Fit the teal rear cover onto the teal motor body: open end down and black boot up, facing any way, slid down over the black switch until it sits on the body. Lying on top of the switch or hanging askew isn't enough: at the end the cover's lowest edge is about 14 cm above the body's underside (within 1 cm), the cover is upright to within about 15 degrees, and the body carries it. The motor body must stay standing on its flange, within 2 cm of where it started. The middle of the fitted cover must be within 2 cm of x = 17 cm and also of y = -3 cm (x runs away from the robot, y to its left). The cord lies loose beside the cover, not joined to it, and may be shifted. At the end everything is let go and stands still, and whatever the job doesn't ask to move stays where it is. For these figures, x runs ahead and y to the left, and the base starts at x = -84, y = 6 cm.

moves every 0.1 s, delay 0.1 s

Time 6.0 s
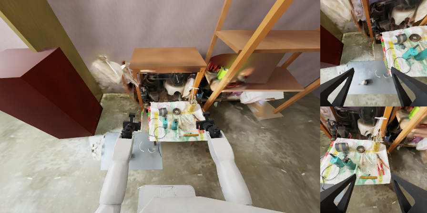C551 R588685358505562578599487504089e583655207 L446689356493564577599514498090e453655206 E500551

B520496501
B520495501
B520495501
B520495501
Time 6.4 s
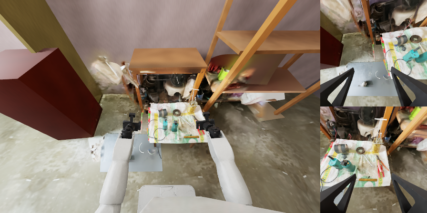C551 R588685358505562578599487504089e583655207 L446689356493564577599514498090e453655206 E500551

B520495501
B520496501
B520496501
B520496502
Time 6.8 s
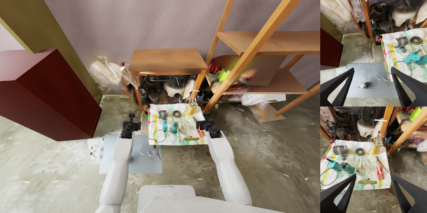C551 R588685358505562578599487504089e583655207 L446689356493564577599514498090e453655206 E500551

B515496501
B510497501
B505498500
hold
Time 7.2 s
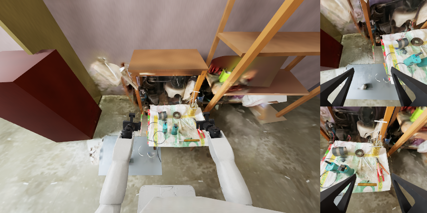C551 R588685358505562578599487504089e583655207 L446689356493564577599514498090e453655206 E500551

hold
R500507500e500507500 L499507500e500507500
R501514500e500514500 L500514500e500514500
R500520500e500520500 L500520500e500520500
R500522500e500523500 L500522500e500523500
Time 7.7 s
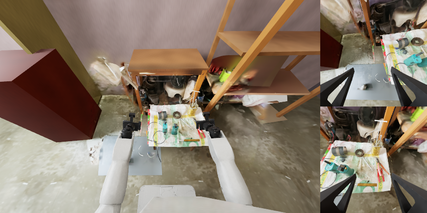C551 R588685358505562578599487504089e583655207 L446689356493564577599514498090e453655206 E500551

R500523500e500523500 L500523500e500523500
R500524500e500523500 L501524500e500523500
R500523500e500523500 L500523500e500523500
R500523500e500523500 L500523500e500523500
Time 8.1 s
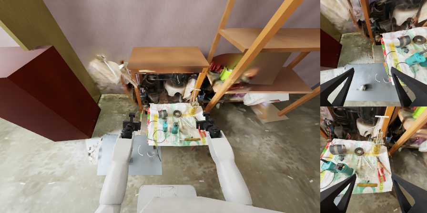C551 R588685358505562578599487504089e583655207 L446689356493564577599514498090e453655206 E500551

R499523500e500523500 L500523499e500523500
R499523500e500523500 L500523499e500523500
R500523500e500523500 L500524500e500523500
R500523500e500523500 L500523500e500523500
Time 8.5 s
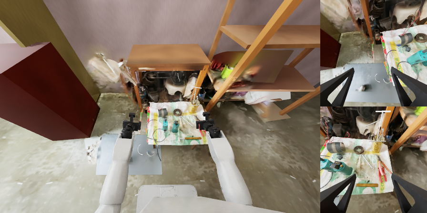C551 R588685358505562578599487504089e583655207 L446689356493564577599514498090e453655206 E500551

R500523500e500523500 L500523500e500523500
R500523500e500523500 L500524500e500523500
R500523500e500523500 L500523500e500523500
R500523500e500523500 L500523500e500523500
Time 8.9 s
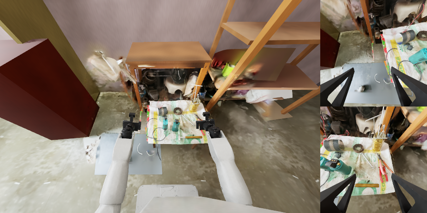C551 R588685358505562578599487504089e583654207 L446689356493564577599514498090e453654206 E500551

R500517500e500517500 L500517500e500517500
R500511500e500511500 L500511500e500511500
R500506500e500507500 L500506500e500507500
R500505500e500506500 L500505499e500506499
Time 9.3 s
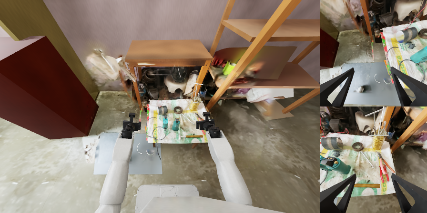C551 R588685358505562578599487504089e583655207 L446689356493563577599514498090e453655206 E500551

R500505500e500507500 L500505500e500507500
R500505500e500508500 L501505500e500508500
R500506500e500508500 L501506500e500508500
R500505500e500506500 L500505499e500506500
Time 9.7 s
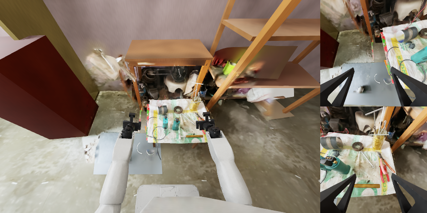C551 R588686358505562578599487504089e583655207 L446689356493563577599514498090e453655206 E500551

R500504500e500506500 L500505500e500506500
R500504500e500507500 L501505500e500507500
R500505500e500507500 L500505500e500507500
R499505500e500505500 L500505499e500505500
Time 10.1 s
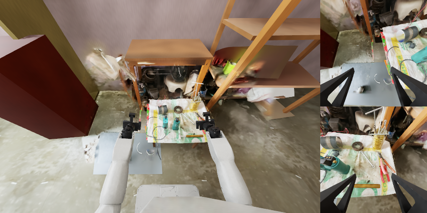C551 R588686358505562578599487504089e583655207 L446689356493563577599514498090e453655206 E500551

R499505500e500506500 L500505499e500506500
R500503500e500505500 L500504500e500505500
R500503500e500504500 L500503500e500504500
R500502500e500502500 L501502500e500502500
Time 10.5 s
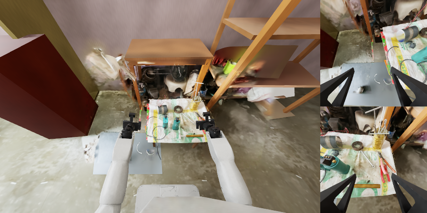C551 R588685358505562578599487504089e583654207 L446689356493563577599514498090e454655206 E500551

Re500501500 Le500501500
Re500501500 Le500501500
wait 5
L500502500
L499502500
hold
L500502500
hold
hold
hold
hold
L508504500
L516507499501500499500
L533512499503500498500
L545517499504500497500
L557521499504500496500
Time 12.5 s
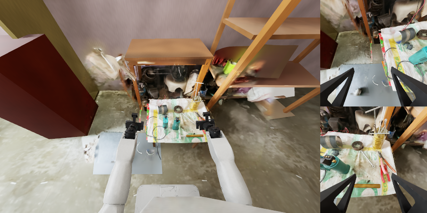C551 R588685358505562578599487504089e583655207 L458691358494559580599512498089e461655205 E500551

L560524497504500495500
L561523498504500496500
L560523498504500496500
L559522498504500496500e518500502
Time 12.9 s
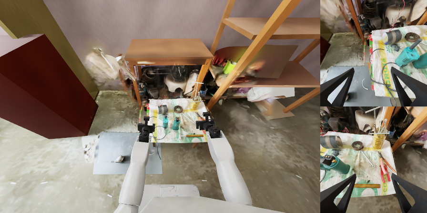C551 R588685358505562578599487504089e583655207 L479699357497555583600507499089e472655205 E500551

L559522499504500496500e513500505
L555522499504500496500
Re500502500 L525512502503498499500e502501508
L532510502503499498500e501501509
